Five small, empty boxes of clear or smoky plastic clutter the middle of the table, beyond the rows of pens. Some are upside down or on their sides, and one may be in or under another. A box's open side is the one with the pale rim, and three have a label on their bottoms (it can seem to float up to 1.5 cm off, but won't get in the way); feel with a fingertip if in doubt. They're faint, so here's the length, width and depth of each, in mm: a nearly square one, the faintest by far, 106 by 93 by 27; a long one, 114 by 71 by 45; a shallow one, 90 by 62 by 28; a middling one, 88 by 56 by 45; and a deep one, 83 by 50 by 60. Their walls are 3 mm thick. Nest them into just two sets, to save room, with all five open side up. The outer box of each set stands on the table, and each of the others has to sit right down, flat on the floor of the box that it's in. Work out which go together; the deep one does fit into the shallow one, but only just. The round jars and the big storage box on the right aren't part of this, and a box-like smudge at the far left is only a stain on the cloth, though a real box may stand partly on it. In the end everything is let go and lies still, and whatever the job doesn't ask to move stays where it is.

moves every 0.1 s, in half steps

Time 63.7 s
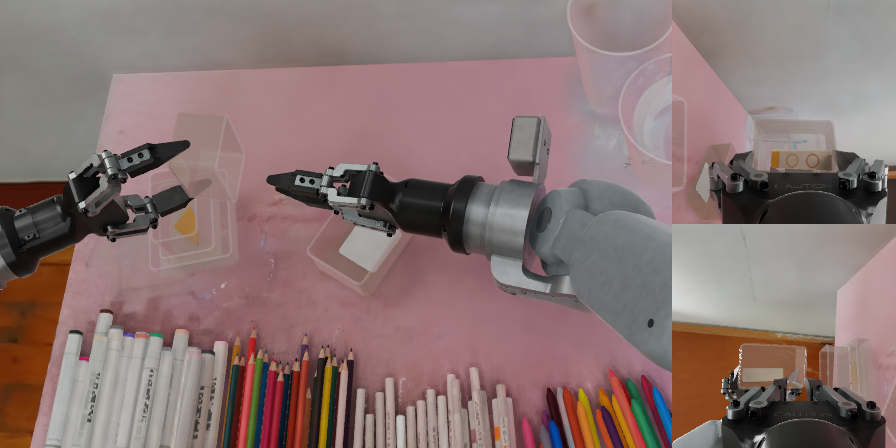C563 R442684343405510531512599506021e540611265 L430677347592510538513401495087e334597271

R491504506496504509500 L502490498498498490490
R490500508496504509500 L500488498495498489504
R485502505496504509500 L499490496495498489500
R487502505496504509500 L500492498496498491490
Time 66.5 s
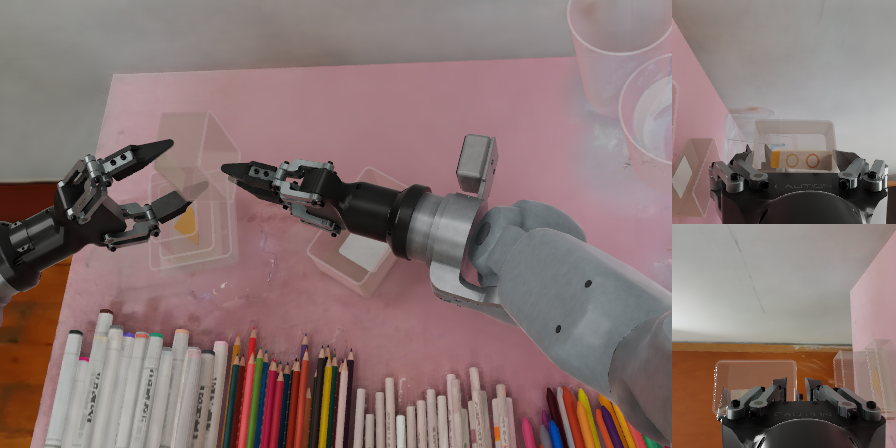C563 R430684348407500537500600501016e527618266 L429673346592500540500400499087e335600269

R495500505500502498478
R498500502500502500488 L500500500500500500504
hold
Re500494508 L502500500500500500490
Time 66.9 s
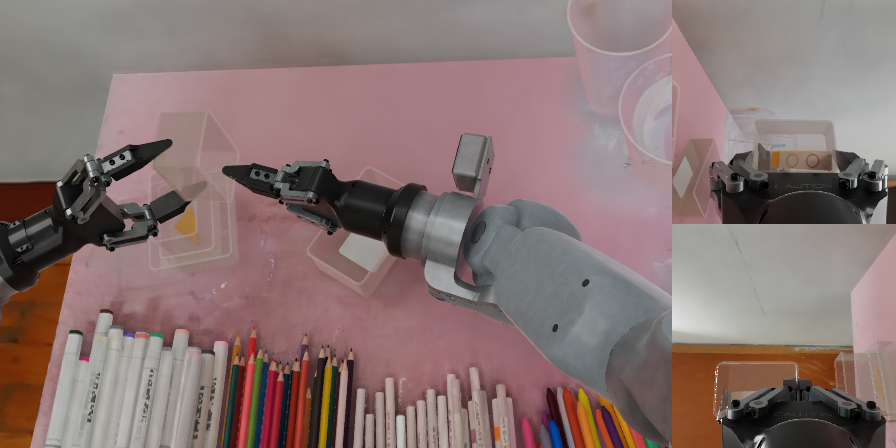C563 R430684349407500537500600500003e527618266 L428673346591500540501400500087e335600269

Re502494508
L502500500500500500504
hold
L502500500500500500490
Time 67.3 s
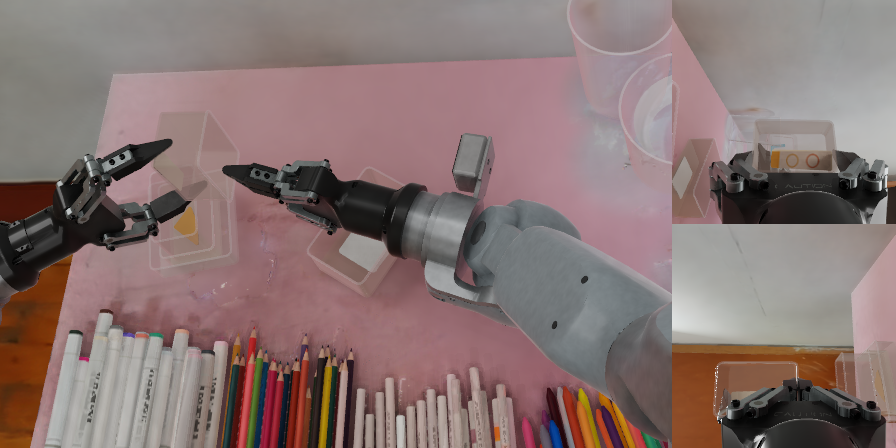C563 R430684349407500537500600501003e527617267 L428673346591500541500400500087e335600269

hold
L502500500500500500515
L502500500500500500515
L500500500500500500511
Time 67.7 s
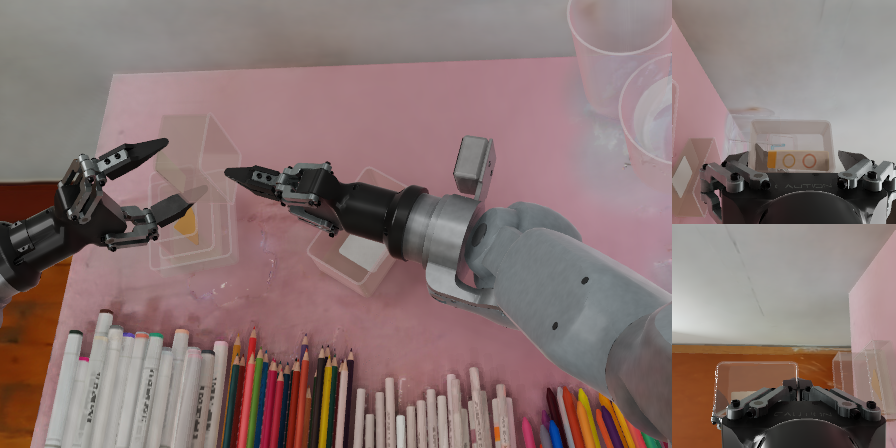C563 R430685349407501537501600500003e527617267 L429673346591500540501400500099e335600269

hold
hold
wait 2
L489500496
L479500490
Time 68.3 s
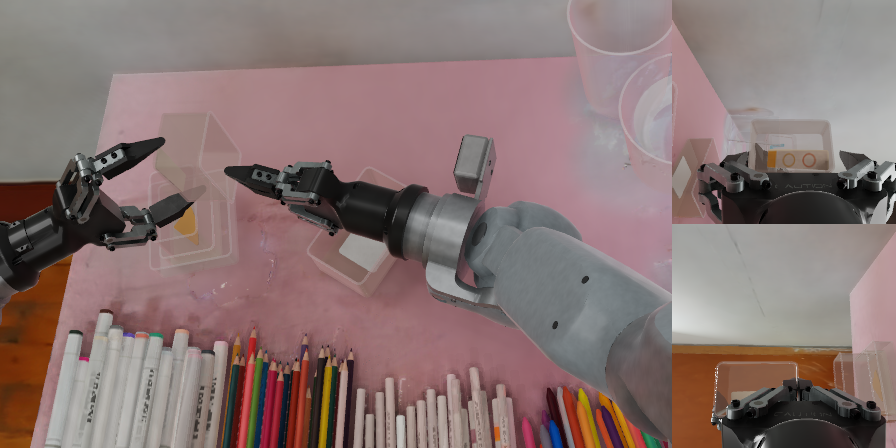C563 R430684349407500538500600501002e527617267 L428673346591500541500400499100e334599269

L461502482
L453506476
R508502498504494491497 L460508478505506511500
R518506498509490484497 L470508484510512524500
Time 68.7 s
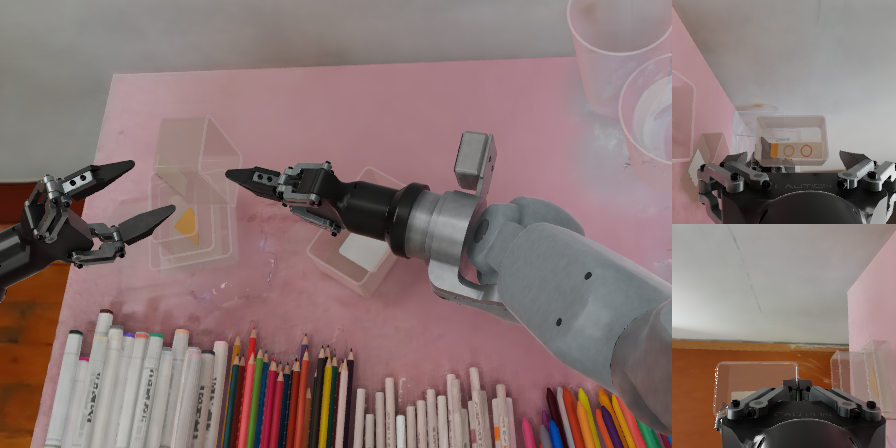C563 R431685348406503535504600503003e528615268 L420674342593504538506400497100e331596267

R527504502511486475497 L474502496515514529500
R524506499511484469497 L478504495515516529500
R527498500516482470497 L479508490515516529500
R526500496516480470497 L476506493515516529500
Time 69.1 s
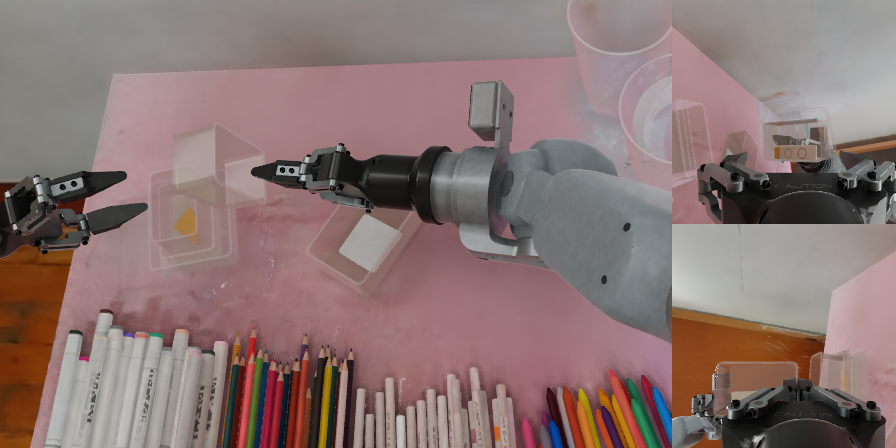C563 R437686348406521525525596514003e536607272 L416675341594521528527405483100e326588267

R528504498513482468497 L474508492512516528500
R531502499513482468497 L474508494514516528500
R530500497514482470497 L474512494515516529500
R530502497514482470497 L474510496515516529500
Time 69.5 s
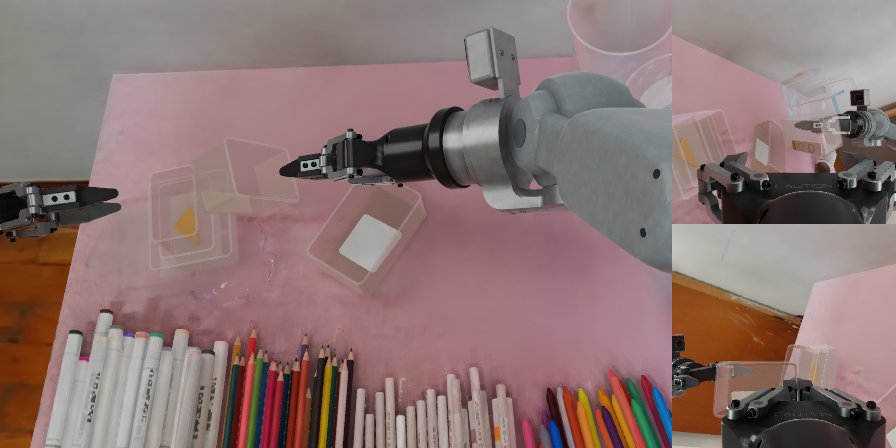C563 R443688348409539517542587526003e541598276 L411677340591537521542414471100e324582267

R532504497513480468497 L474508494515516529500e484476485
R532502497513480468497 L472510494515514529500e484480483
R533502499515482468497 L472508496514514528500
R534504494513482468497 L474508496514516528500
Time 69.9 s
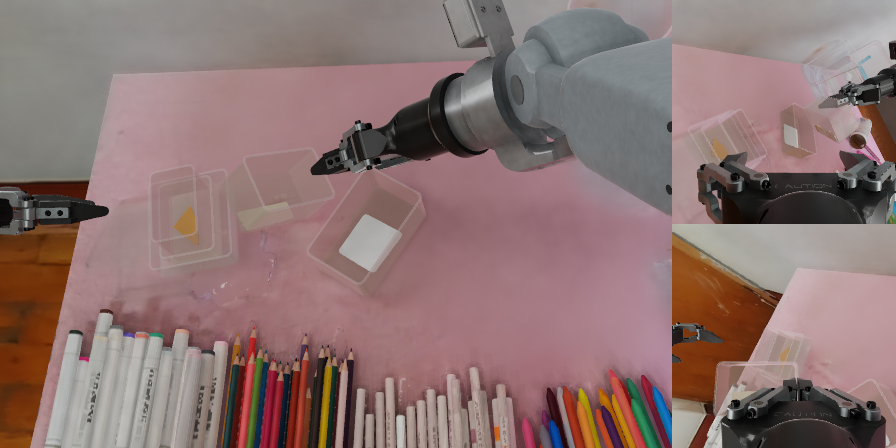C563 R452689348421560510558569543003e545586280 L404680339582556516556431454100e321576265

R531504493513482468497 L472510496513516530500
R530504497513482468497 L472512494513516530500
R528504496513480468497 L474510494514516528500
R528506498513480468497 L474512492514516528500
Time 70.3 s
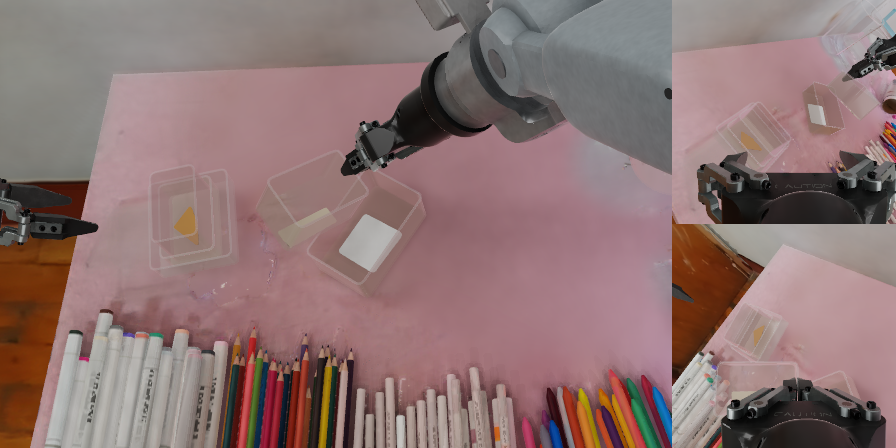C563 R459691348436577508566549557003e546577283 L398682339569571514563450440100e319572264

R523508495514480470497 L474510494513516530500
R519508494513480468497e483452524 L476510493513516530500
R517510494513482468497e476450528 L478508493514516528500
R516508496513480468497 L475510491514514528500
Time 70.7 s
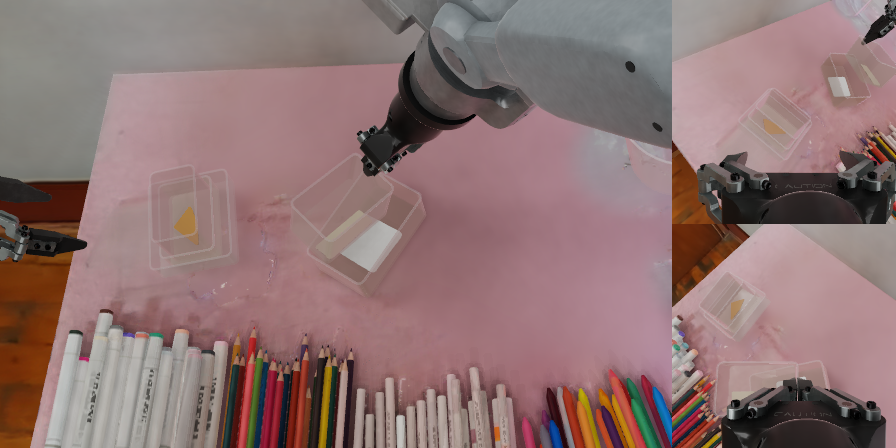C563 R465693348455589509567527569003e543569287 L393685339554583515564472428100e318568263

R515512495512482471497 L478508493512512526500
R507508496509486477497 L484506491509512521500
R503508495506488482497 L487506495507510515500
R503506497506492488497e471472519 L488506494504506509500
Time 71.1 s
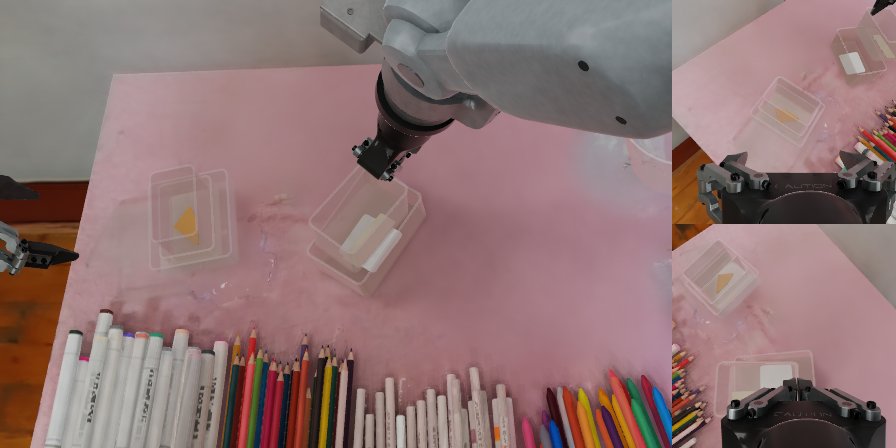C563 R467695347467594512563513576003e539565290 L390686338544588517561485422100e317567263

R502508498505492487497e466470522 L493504495
R508512498506490482497 L495500497
R502512498506488482497 L496500499
R503512497505490485497 L496502499
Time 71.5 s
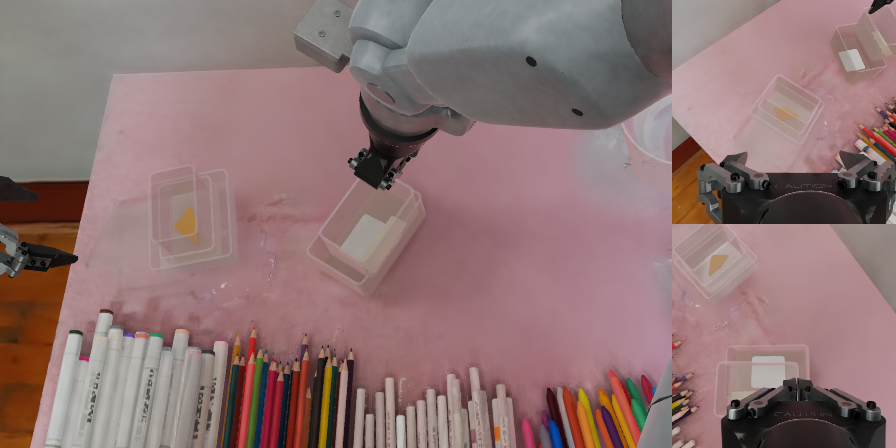C563 R468697347476596514560503580003e534561293 L390686338543588517560486422100e317567263

R498504498503496493497 L494502499
Re489488507 L496502499
Re491488504
hold
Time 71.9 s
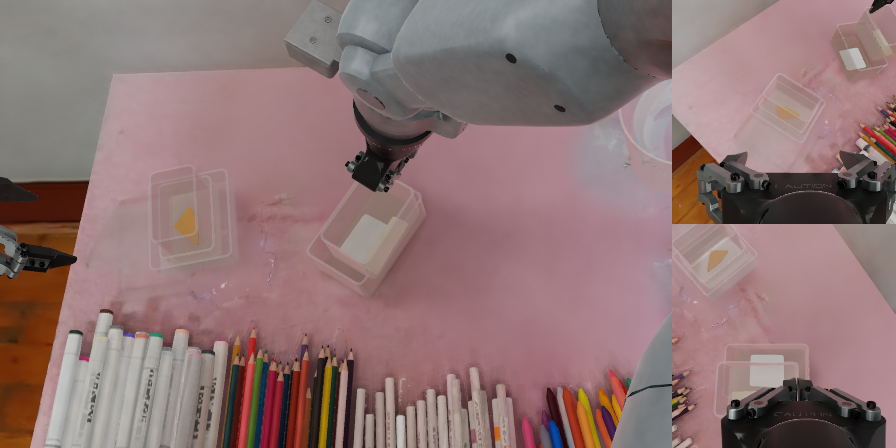C563 R468697347479597514558501581003e531560295 L389686338543589517560486422100e317567263

hold
hold
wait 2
R490504502
R481504508500502502497
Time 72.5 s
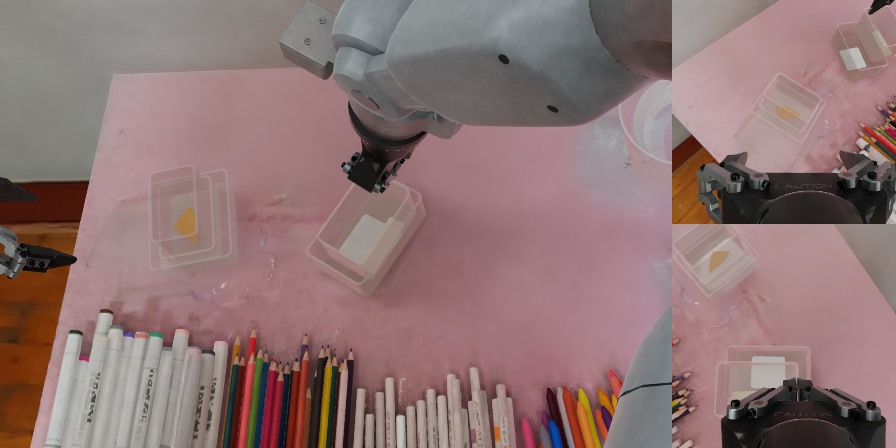C563 R466698347479597514558501581003e530560295 L389686338543589517561486422100e317567263

R482508512
R485510514
R488512511e476502510
R492512508e477502507
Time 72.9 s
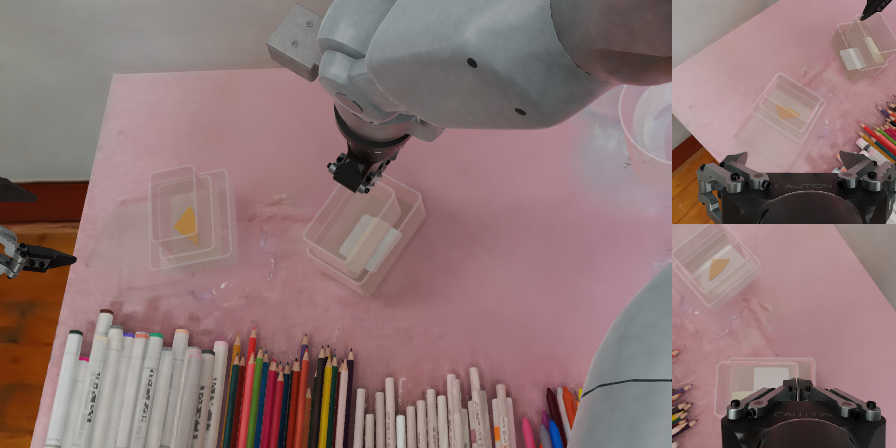C563 R463700349478596514559502581003e527562296 L389686338543589517561486422100e317567263

R504516507
R506520507
R506528501
R502526502
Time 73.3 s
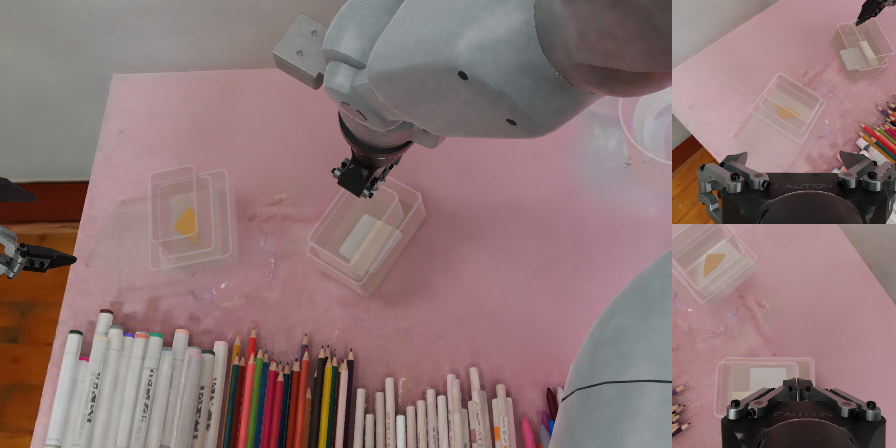C563 R463704349478596515559501581003e525565297 L389686338543589517561486422100e317567263

R502520502
R503516503
R503516503
R503516503
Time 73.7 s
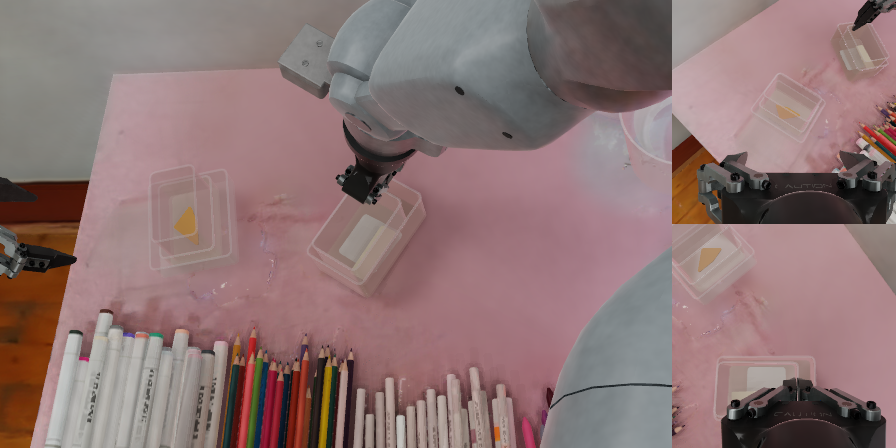C563 R463707349478596515559501581003e523567296 L389686338543589517561486422100e317567263

R500514502
R500512502
R502512502
R502508502500500498514
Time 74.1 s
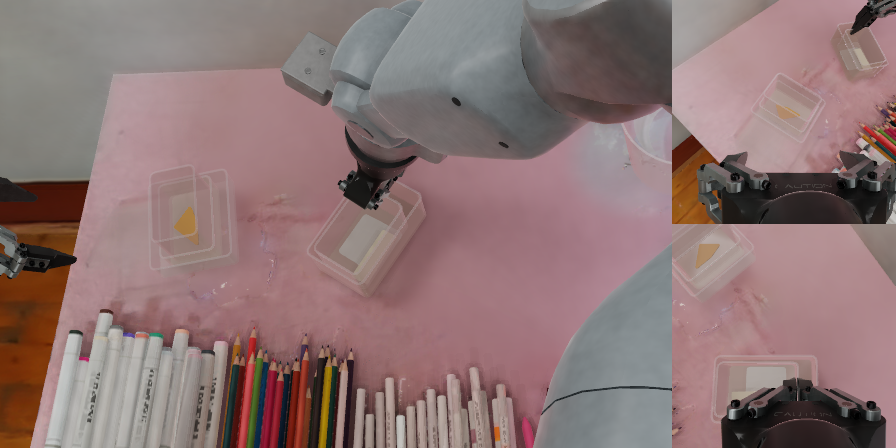C563 R463710349478597515559501581003e523569296 L389686338543589517561486422100e317567263

R503502503500500498512
R501500504500500500510
R503500503
hold
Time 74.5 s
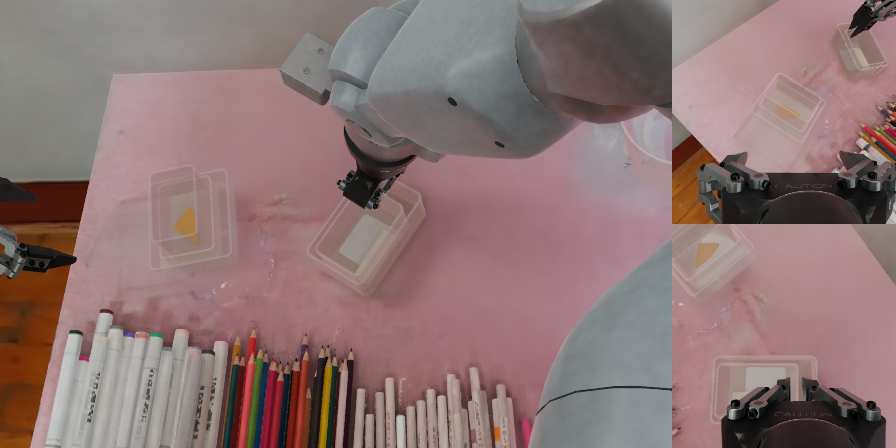C563 R463710350479597514559501581014e522569297 L389686338543589517561486422100e317567263

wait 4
R502490500
R502478500
R502466502
R498462502
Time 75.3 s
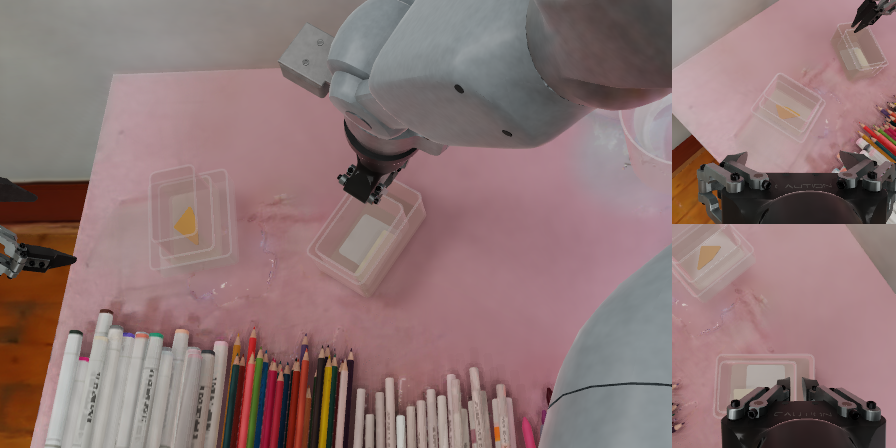C563 R464706349479597514559501581014e525566296 L389686338543589517561486422100e317567263

R508446488502500500540
R519432473502500500540
R528432459500500502540
R530438450498498502540
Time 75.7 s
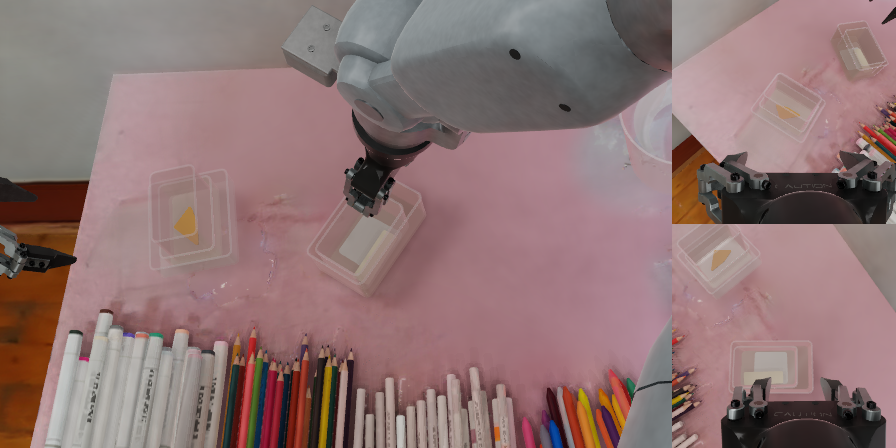C563 R469694344479597515559500581063e533556294 L389686338543589517561486422100e317567263

R535442447498498500540
R538442448500500500531
R519466467500500500515
R503488485500498500505e498478498
